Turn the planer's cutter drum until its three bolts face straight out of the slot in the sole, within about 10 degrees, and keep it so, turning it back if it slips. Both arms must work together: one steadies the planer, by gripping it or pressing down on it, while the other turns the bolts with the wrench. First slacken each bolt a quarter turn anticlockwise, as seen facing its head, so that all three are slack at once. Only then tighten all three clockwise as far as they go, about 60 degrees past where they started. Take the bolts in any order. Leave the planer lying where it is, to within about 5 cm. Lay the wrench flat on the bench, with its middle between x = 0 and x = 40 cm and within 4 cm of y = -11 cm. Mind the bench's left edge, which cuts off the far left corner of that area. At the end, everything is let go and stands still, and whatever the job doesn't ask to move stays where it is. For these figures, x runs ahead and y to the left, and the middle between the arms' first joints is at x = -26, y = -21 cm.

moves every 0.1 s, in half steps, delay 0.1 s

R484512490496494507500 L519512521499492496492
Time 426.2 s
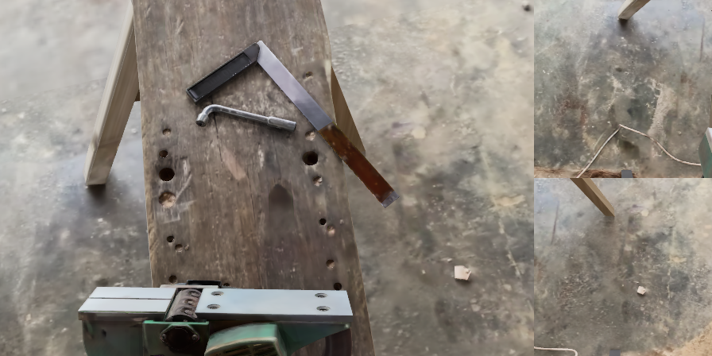C570 R588632327488587547596499527094 L417632275487589544596500528094

R466524479494488517500 L538522540497484489493
R451532472492482525500 L552532558496476484500
R460514478497486522500 L527524548499474487500
R453506480500484525500 L523524549501468488492
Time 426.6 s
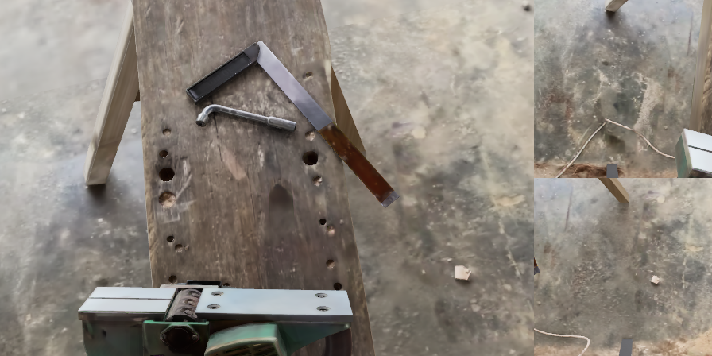C570 R586637324482590541595506530094 L425636281491591541596496529087

R448510479499482529500 L528524552501466488492
R437522470496478532500 L541528566499464485495
R450512477498480524500 L530522553501472488500
R446508478500480527500 L526520554503468488491
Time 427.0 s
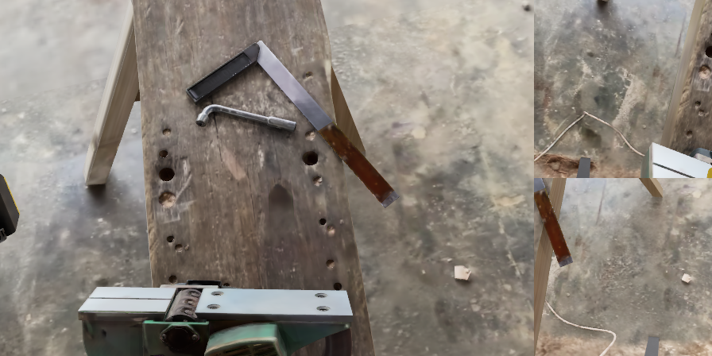C570 R580641320470589536592517534094 L432641288492593536591492540080

R442510477501478529500 L531514557505466489492
R435520470498476533500 L543520568503464486500
R448508477500480527500 L532514555504472491500
R448506479502478527500 L527512556506470491492
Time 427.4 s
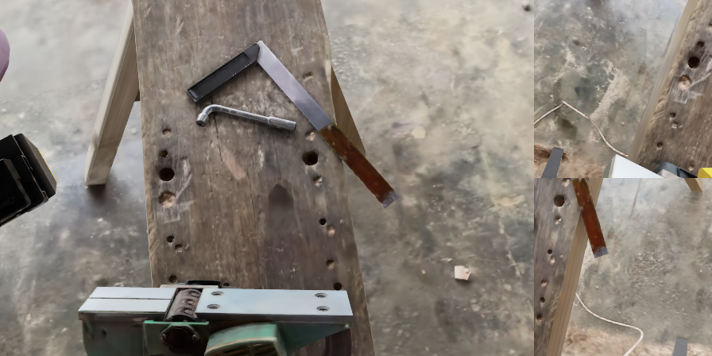C570 R574646316458586529587529540094 L439646295494594532585488551072

R442508477501478529500 L531512557507468489492
R436518468498474533500 L542518570505466487495
R448506475500480527500 L534516556504474491500
R448502477499480529500 L532518555503472488492
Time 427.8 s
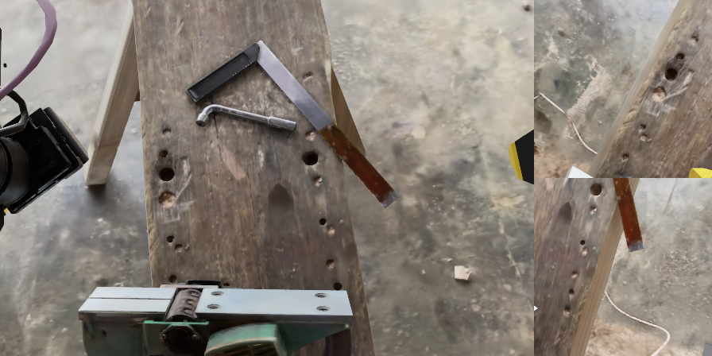C570 R568650313447582522580540545094 L445651303496595530577484561064

R444506476501478531500 L534518556505470489492
R436516466498476534500 L545522569503468486500
R451506474499480529500 L535520552502476490500
R448500477501480531500 L534522554503474488492
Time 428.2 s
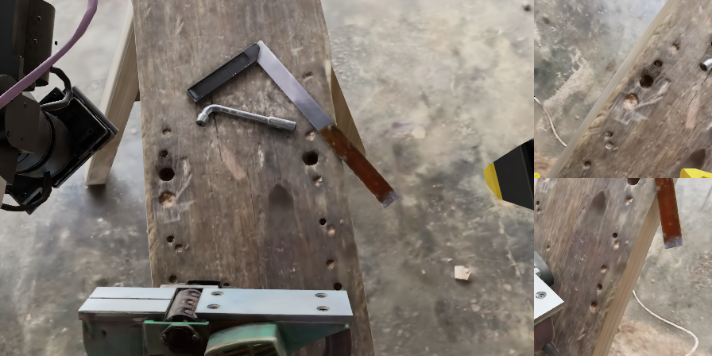C570 R561655309437576515572550549094 L452656310497596528569481570057

R446502476500480533500 L536524554503472486492
R438514466495476536500 L547528567504470484500
R451504474497482528500 L541524551503478488500
R450498475499482531500 L541528549501476486493
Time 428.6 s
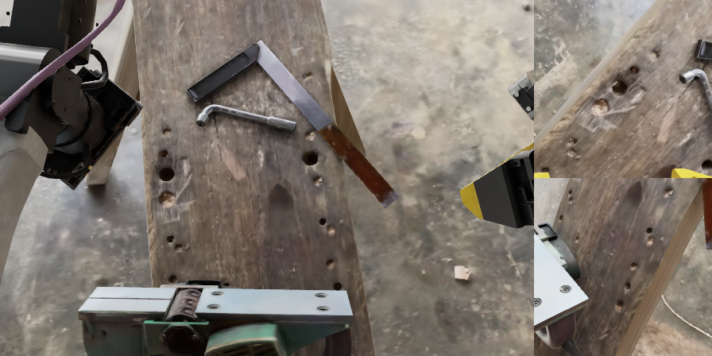C570 R555659305428569507561559552094 L457661318499596527559479578050

R447500474498482533500 L543528552500474484493
R440512467493478537500 L552532566500472482500
R453502474495484530500 L541528549501478486500
R452498478494484532500 L542534545499478485492
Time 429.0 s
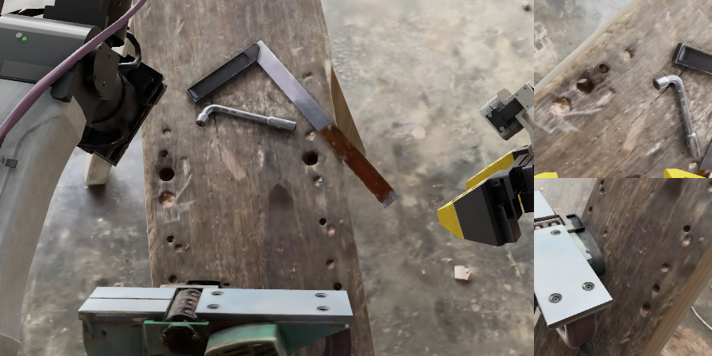C570 R549663302421561499550567555094 L464666325502596526549476584043

R448502477494482533500 L544532546498474485492
R442514467491478537500 L553538562498472483500
R457506475493484529500 L542534545497478487500
R456500479494484532500 L542540537495478486492
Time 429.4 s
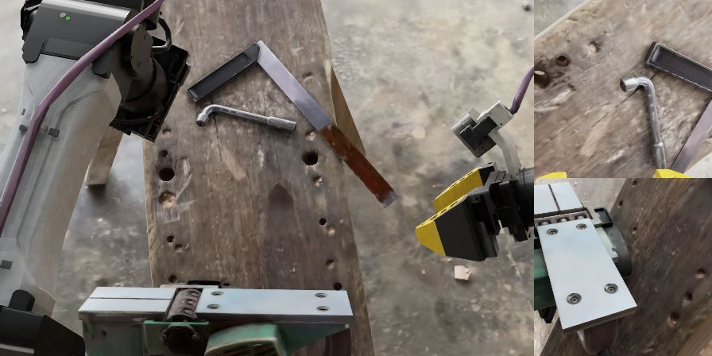C570 R542668298415551490538574555094 L470672334505596527539473588036

R453496480494484533500 L541536535495476486492
R451504474492482533500 L542532545498476485500
R457502475493482529500 L540536537495480486500
R460496480495484530500 L527530515492486490500
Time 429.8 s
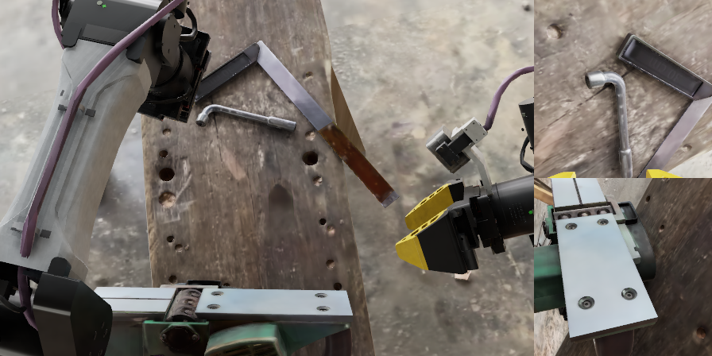C570 R536671294411541483527580554094 L476677341508596528528471591029

R463492483497484528500 L515518499493490494500
R467494482496486526500 L506506493495494497500
R471490485496488524500 L503504495494496499500
R475490486497488522500 L505504495
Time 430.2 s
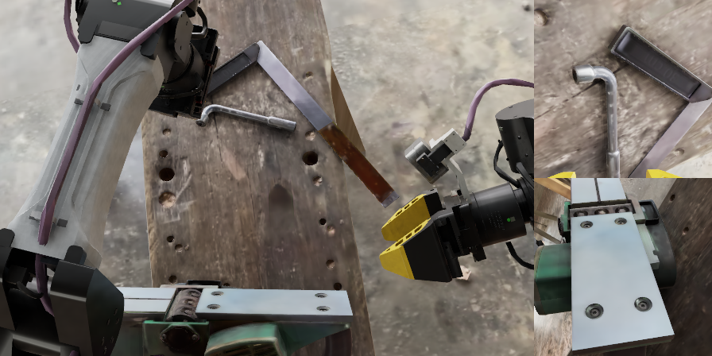C570 R532674292408533477517583553094 L478679342510596527524472593029

R479490487497488520500 L505504497
R481490487498488518500 L503510495
R481492485498488516500 L501512494
R483490484498488516500 L501508496
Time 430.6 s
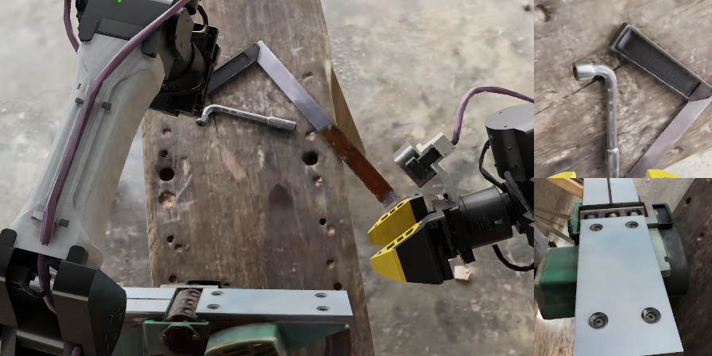C570 R529675291407527474510585551094 L479679342510596526522473594029

R489490485499490512500 L500504498
R493488488500492510500
R496486491500494508500
R497490489500492508500
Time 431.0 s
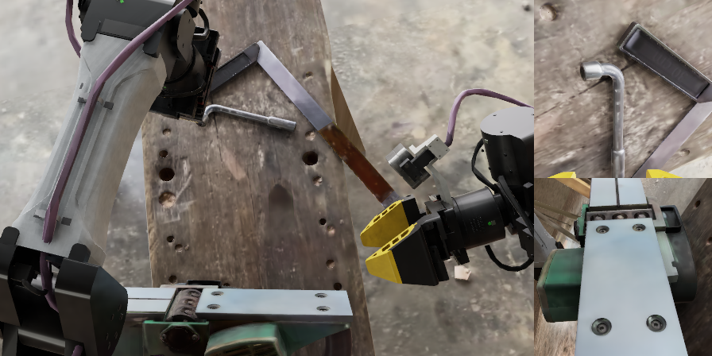C570 R527675291407524473507585552094 L479680342510597524522474594029

R499492487499492506500
R499492487499492506500
R499494487499494504500
R498496491
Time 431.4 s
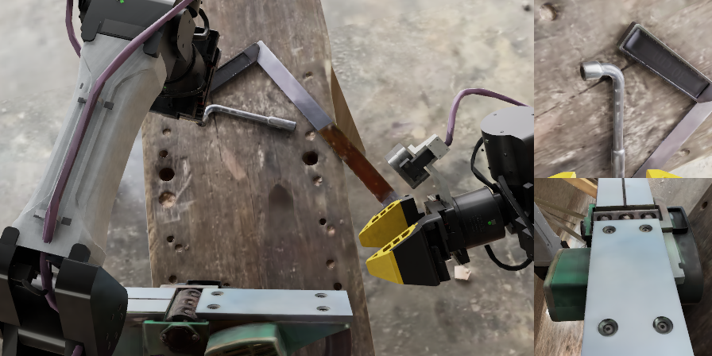C570 R527674290407522471505586551094 L479680342510597524522474594029

R499498496
hold
hold
hold
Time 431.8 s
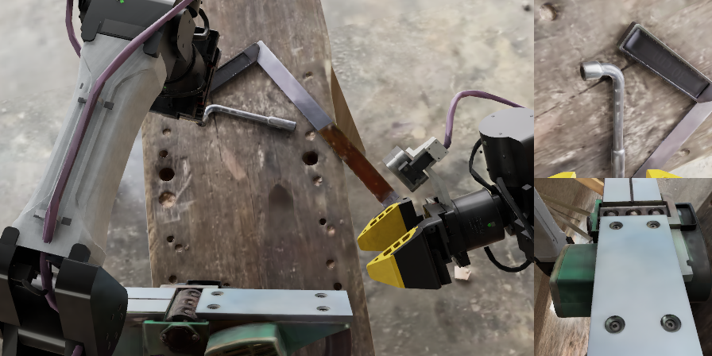C570 R527674289407521470503586551094 L479680342510597524522474594029

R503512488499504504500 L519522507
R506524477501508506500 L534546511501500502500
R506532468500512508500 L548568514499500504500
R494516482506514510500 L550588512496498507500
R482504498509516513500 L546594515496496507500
